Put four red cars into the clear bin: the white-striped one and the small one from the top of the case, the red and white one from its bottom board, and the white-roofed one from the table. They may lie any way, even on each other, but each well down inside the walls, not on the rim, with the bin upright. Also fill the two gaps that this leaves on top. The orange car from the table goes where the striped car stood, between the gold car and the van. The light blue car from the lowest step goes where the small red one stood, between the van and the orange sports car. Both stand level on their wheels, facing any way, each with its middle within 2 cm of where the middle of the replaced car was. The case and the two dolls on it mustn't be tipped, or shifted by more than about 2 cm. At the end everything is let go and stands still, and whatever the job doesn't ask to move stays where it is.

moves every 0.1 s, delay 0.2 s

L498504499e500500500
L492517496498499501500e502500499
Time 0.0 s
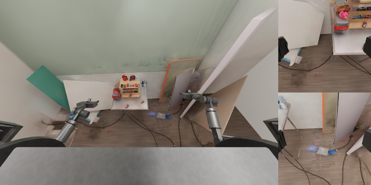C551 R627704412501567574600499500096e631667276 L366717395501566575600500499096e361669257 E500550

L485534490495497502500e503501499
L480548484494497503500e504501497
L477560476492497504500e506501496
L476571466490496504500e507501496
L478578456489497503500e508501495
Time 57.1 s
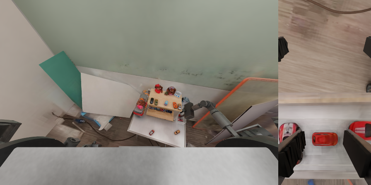C550 R617736367467594510529500596047e664652283 L368818302500598522600500500096e376666261 E500550

R507458490499503498538
R513463480499506497538
R509481487500504499512
R503498497
hold
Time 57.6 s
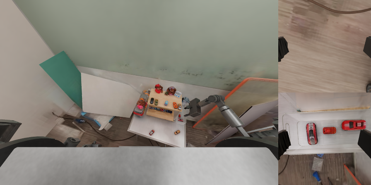C550 R620713362470595511534500594085e673648280 L368818302500598522600500500096e376666261 E500550

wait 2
R493504489498500498500e496504498
R477514462495499494500e486512488
R461520434493499491500e476520474
R455517419493501490500e469523465
R458509421495503491500e468520461
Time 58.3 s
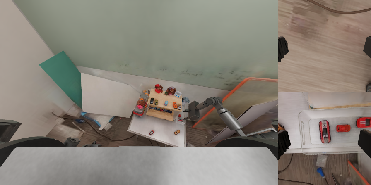C550 R613717350476597506534502594085e670651275 L368818302500598522600500500096e376666261 E500550

R466501435497505493500e472515465
R479497460499504496500e482509478
R492499486e493503492
R498501498
hold
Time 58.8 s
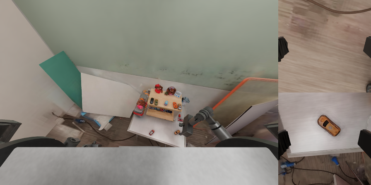C550 R596723318490599501541503591085e656663258 L367822303501598522600500499096e375670261 E500550

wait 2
R496502502500501500500e494502500
R484509507500505500500e480507499
R467518512501510501500e462512498
R451523513502513502500e446513495
R439525511501514502500e434512493
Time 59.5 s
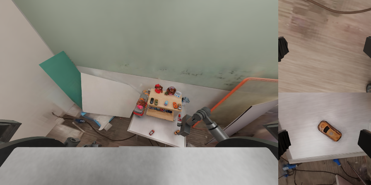C550 R591727320490599502546503589085e648665258 L367822303501598522600500499096e375670261 E500550

R430523507501514501500e425507493
R423518501501512501500e422501492
R421512495500509501500e425495492
R424506491501507500500e431490492
R432500489501504501500e442487491
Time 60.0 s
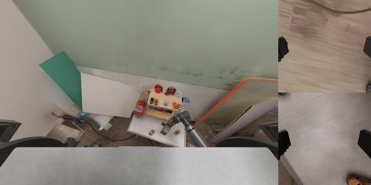C550 R556739325491599508567501574085e613668254 L367822303501598522600500500096e375670261 E500550

R447496489501502501500e457488493
R468496493e475492496
R488498497e490497499
hold
hold
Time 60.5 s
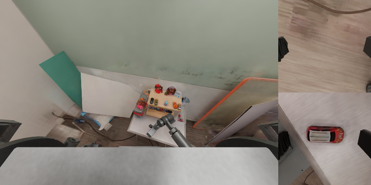C550 R529739321491599510571499570085e589663251 L367822303501598522600500500096e375670261 E500550

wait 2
R501507500
R501513500500501500500
R502513500499502500500
R502513500
R501514500500502500500
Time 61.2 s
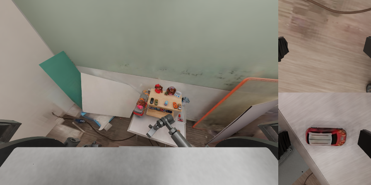C550 R529742321491599510572499570085e589663251 L367822303501598522600500500096e375670261 E500550

R502514499
R502510499
R501504500500501500495
R500501500500501500495e504502503
R500500500500500500493e504502503
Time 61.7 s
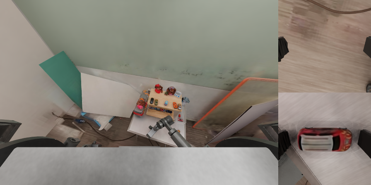C550 R530748320491599510573500568085e589664252 L367822303501598522600500500096e375670261 E500550

R501500501500500500493
R500501500500500500493
R500501500500500500493
R500500500500500500493
R500500500500500500493
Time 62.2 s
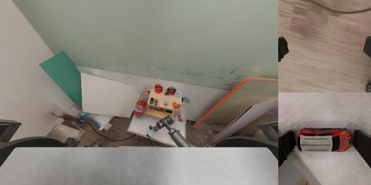C550 R530749320491599510574500567070e590664252 L367822303501598522600500500096e375670261 E500550

R500500500500500500493
R500500500500500500493
R500500500500500500495
R500500500500500500495
R500499500500500500506
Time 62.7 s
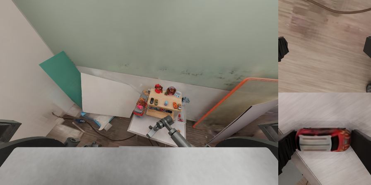C550 R530749320491599510574500567064e590664252 L367822303501598522600500500096e375670261 E500550

R500497500
R500482500
R500468500
R505467503501498500500
R511469505501496499500
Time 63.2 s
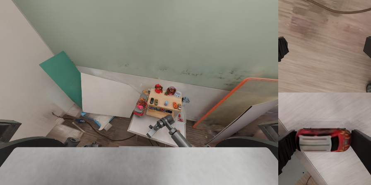C550 R530743320491599510574500567064e590664252 L367822303501598522600500500096e375670261 E500550

R507483503
R501497501
hold
hold
R512502502e508503500
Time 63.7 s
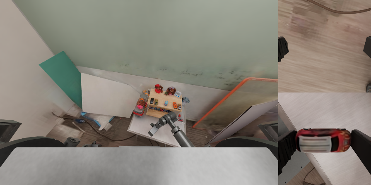C550 R533733322492599510572499570064e593664252 L367822303501598522600500500096e375670261 E500550

R545508507498501499500e528508502
R585511512497503497500e552512504
R613506517498502495500e572512504
R626495517500500494500e583507504
R624482516502499494500e586499502
R610473513502497494500e579492503
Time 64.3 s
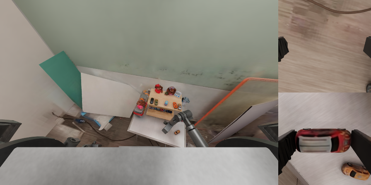C550 R573735327496600507573498568064e615668253 L367822303501598522600500500096e375670261 E500550

R584472509502495495500e562489503
R549481505502497496500e537491501
R518493502e514497500
R503499501
hold
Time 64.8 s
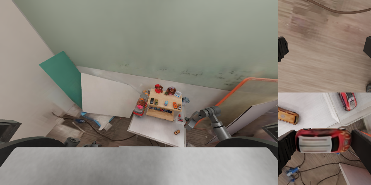C550 R616723332504599510569490572065e648665254 L367822303501598522600500499096e375670261 E500550

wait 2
R499502507500497501500e502500505
R498506525501491501500e504499521
R500509547502485501500e507497540
R504509564502481501500e509494554
R511506573503480500500e510489560
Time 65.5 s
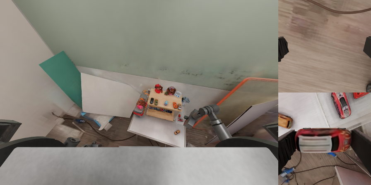C550 R616725340502599512561490579065e650664261 L367822303501598522600500499096e375670261 E500550

R519501575503482499500e511484558
R524497568503486499500e511482552
R523494555504490500500e510484538
R517495533502495500500e506490522
R507498511e502496508
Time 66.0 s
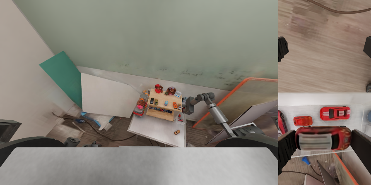C550 R624727377497599517532485594064e655658288 L367822302501598522600500500096e375670261 E500550

R501500502
hold
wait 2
R500506500
R500512500
R500514499
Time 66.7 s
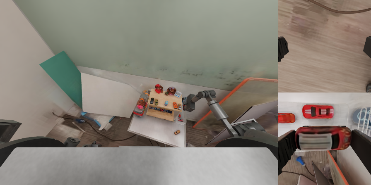C550 R628727382496598517529484594064e657655293 L367822302501598522600500499096e375670261 E500550

R500514499
R500514499
R500513499
R500510500
R500511500
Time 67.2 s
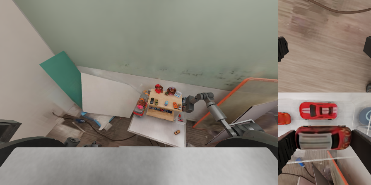C550 R628734382496598518530484594064e655656292 L367822302501598522600500499096e375670261 E500550

R500513500
R500514499
R500514499
R500514499
R500514499501500499500
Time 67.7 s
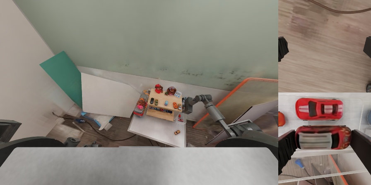C550 R628740382496598518530484594064e654657292 L367822302501598522600500499096e375670261 E500550

R500510500
R500505499500500500514
R500501500500500500509
hold
hold
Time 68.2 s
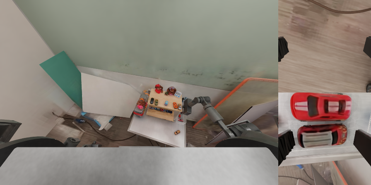C550 R628746382497598518529483594074e652658291 L367822302501598522600500499096e375670261 E500550

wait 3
R500478499
R500456499
R501451500
R500451499
R497457487501506503500
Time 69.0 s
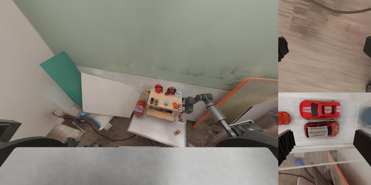C550 R628733381497598518529484594074e655657291 L367822302501598522600500499096e375670261 E500550

R494463474501512505500
R492468466500514505500
R491470464500515505500
R491470463501515505506
R490470463501515505506
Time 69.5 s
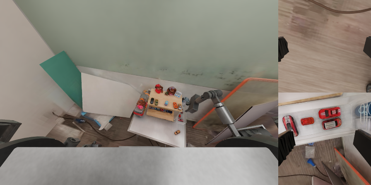C550 R624711369494598520548486587073e661657284 L367822303501598522600500499096e375670261 E500550

R490470463501515505507
R490469464501515505506
R495484480500508503500
R499498497
hold
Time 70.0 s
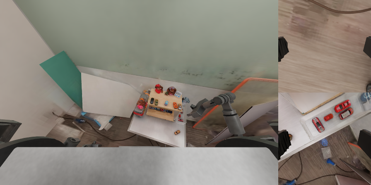C550 R619695350491597523571490570085e662659272 L367822303501598522600500499096e375670261 E500550

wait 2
R498506498500501500500e499501496
R491521494500505501500e498503486
R483539487500510502500e496505475
R478553477500512502500e495506465
R474560466499512503500e495505458
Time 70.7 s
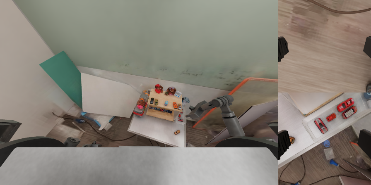C550 R616701349491596525576491565085e661660267 L367822303501598522600500499096e375670261 E500550

R471561457499512504500e495503455
R470556452500511505500e495500455
R472547452500508505500e496498459
R477535458499506504500e497497469
R486520473499504502500e498498482
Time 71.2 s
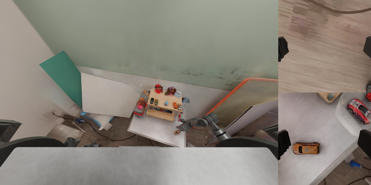C550 R601731329489595528589497545085e659661245 L367822303501598522600500499096e375670261 E500550

R495507490e500499493
R499501498
hold
hold
hold
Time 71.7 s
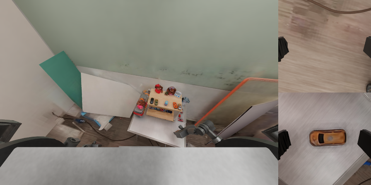C550 R596739320488595528591499541085e658660238 L367822303501598522600500499096e375670261 E500550

R502506500500499501500
R503512500500497501500
R504513500500497500500
R503513500500497500500
R502508500
R501508500
R500512500
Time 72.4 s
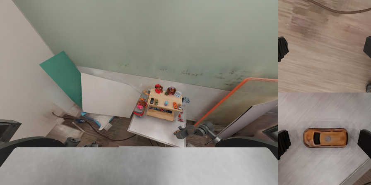C550 R597744320486595528589500545085e660660238 L367822303501598522600500499096e375670261 E500550

R500511500
R500505500500500500495
R499501500500500500495
R500500500500500500493
R500500500500500500493
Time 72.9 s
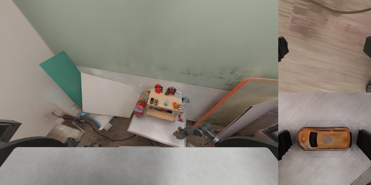C550 R597748320486595528589500545081e659660239 L367822303501598522600500499096e375670261 E500550

R500500500500500500493
R500500500500500500493
R500500500500500500493
R500500500500500500493
R500500500500500500493
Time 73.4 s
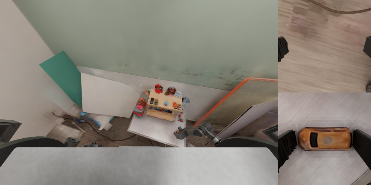C550 R597748320486595528589500545068e659660239 L367822303501598522600500499096e375670261 E500550

R500500500500500500493
R500500500500500500495
R500500500500500500506
R500499500
R500497500
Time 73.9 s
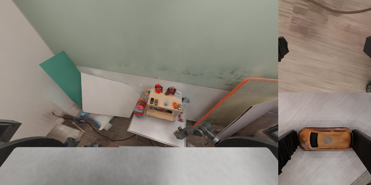C550 R597748320486595528589500545065e660660239 L367822303501598522600500499096e375670261 E500550

R499476501
R498455501
R489453508500493500500
R481456514500486500500
R478456517501485500500
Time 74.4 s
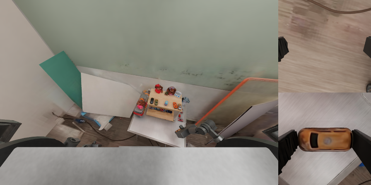C550 R596735321485595527588500547065e660660241 L367822303501598522600500499096e375670261 E500550

R477457518501485500500
R476457518501485501500
R476456518501485501500
R477456518501486500500
R476456518502486500500
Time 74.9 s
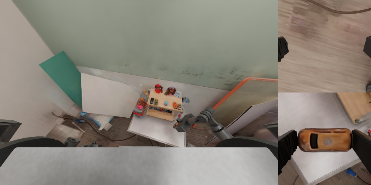C550 R584711328478595521571501571065e656663260 L367822303501598522600500499096e375670261 E500550

R475457518501485501500
R476457518501485501500
R476456518501485500500
R476456518501485500500
R475455518501485501500
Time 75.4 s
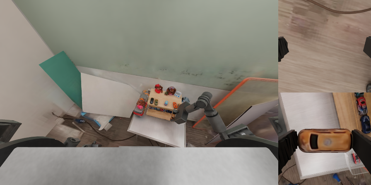C550 R572690336473595515550501587065e645663284 L367822302501598522600500499096e375670261 E500550

R476456517501485500500
R486475511501492500500
R496494504
hold
hold
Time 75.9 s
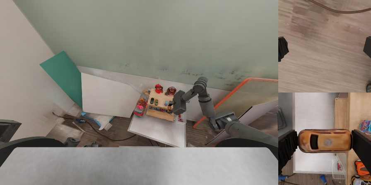C550 R561670344470595508527500596065e629655308 L367822302501598522600500500096e375670261 E500550

hold
R497500508e496500501
R491501529501501501500e485498506
R485503550501502502500e474495510
R483507557e466492513
R484511552499500500500e465490512
R486512539499498499500e470490510
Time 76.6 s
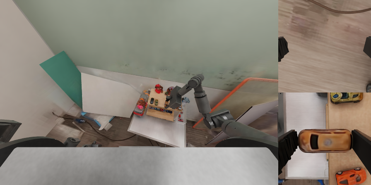C550 R557671360469595510529499596065e622653311 L367822302501598522600500499096e375670261 E500550

R491508522e481493506
R496503507e493497502
hold
hold
hold
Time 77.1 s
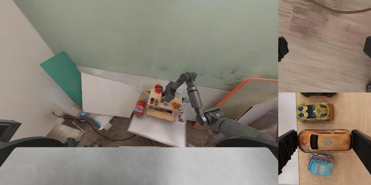C550 R552675375470595509527500596065e611650314 L367822302501598522600500499096e375670261 E500550

hold
R500506500
R501512500
R501514500500500499500
R501514500
R501514499
R501514499
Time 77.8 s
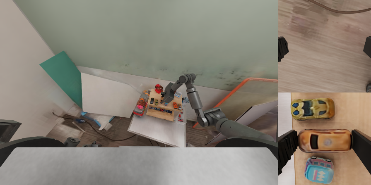C550 R552680375470595509527499596065e612651313 L367822302501598522600500500096e375670261 E500550

R500512500
R500506500499500499514
R501502499499500499507
hold
hold
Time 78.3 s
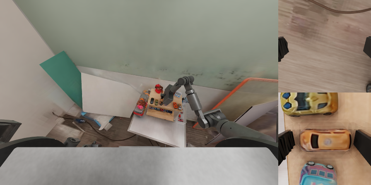C550 R552685375471595508527500596074e612653311 L367822302501598522600500500096e375670261 E500550

hold
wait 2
R499481499
R498462497
R493464490503505503500
R490472482505511505500
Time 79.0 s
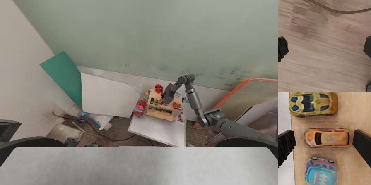C550 R553680374472596508527500596072e611652311 L367822302501598522600500499096e375670261 E500550

R491476476505512505500
R492476473505512505500
R494477472505512505500
R496476472505512505500
R498487484503507503500
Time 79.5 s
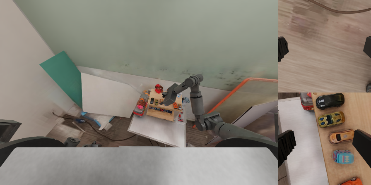C550 R548664363467592523547495588072e607654306 L367822302501598522600500499096e375670261 E500550

R499498497
hold
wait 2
R498504500500501500500e500502496
R494514498499505501500e498507485
R490527494498509502500e496513469
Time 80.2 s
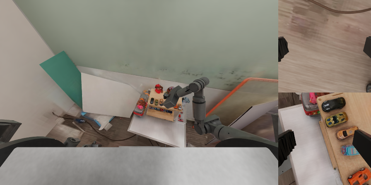C550 R547659357466589529555494583072e604657300 L367822302501598522600500500096e375670261 E500550

R487539489498513503500e494517455
R486548483498516503500e494519442
R487553476498517502500e493516433
R489554469499517502500e494512426
R492553463500517501500e495506422
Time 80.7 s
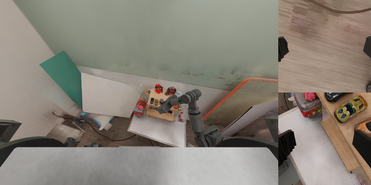C550 R542675354469588535571498570072e602664283 L367822302501598522600500500096e375670261 E500550

R495549458500516501500e495499421
R497542455501513501500e497493424
R498535455501511500500e498488430
R498527458501509500500e497484440
R498519464501507501500e499484450
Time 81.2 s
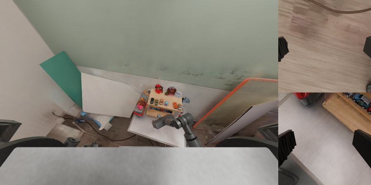C550 R538703334480586546591498542072e599665238 L367822302501598522600500499096e375670261 E500550

R498513472501505501500e500486463
R499507483e500491479
R500502493e500497492
hold
hold
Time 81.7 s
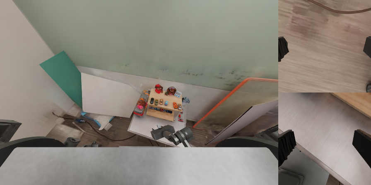C550 R538711320484585550595499533072e598658218 L367822302501598522600500500096e375670261 E500550

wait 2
R499506511502499500500e504504507
R499521541507498502500e513515529
R505533576511499504500e524524554
R519536601513501504500e530524572
R534529610514504505500e531518575
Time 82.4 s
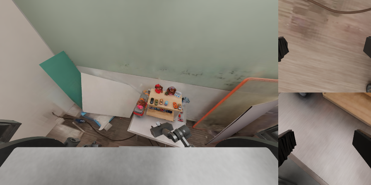C550 R537717332481581556594499534071e602662226 L367822303501598522600500499096e375670261 E500550

R541517599511506505500e528510565
R532507564507504502500e517504542
R514500525503502500500e507501515
R503500504
hold
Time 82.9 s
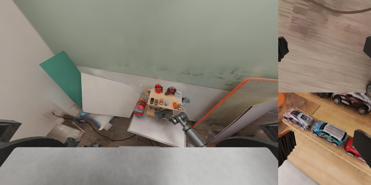C550 R552728377479567571596499528071e615669256 L367822302501598522600500500096e375670261 E500550

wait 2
R500503503500499501500
R500506505
R501506506
R501505505500499500500
R500504504
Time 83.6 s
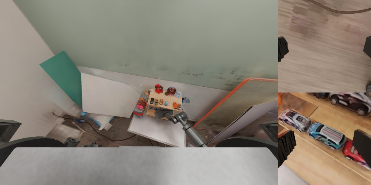C550 R552729379479567571596500529071e616669258 L367822302501598522600500500096e375670261 E500550

R500504504
R499504504
R498503504
R499503504
R499503503
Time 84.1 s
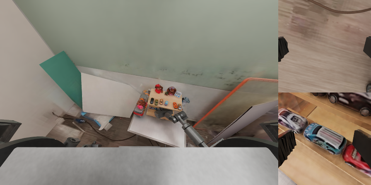C550 R552732381478567571596500529071e616669261 L367822302501598522600500500096e375670261 E500550

R499502502
R499502502
R499502502
R499501502
R499501502
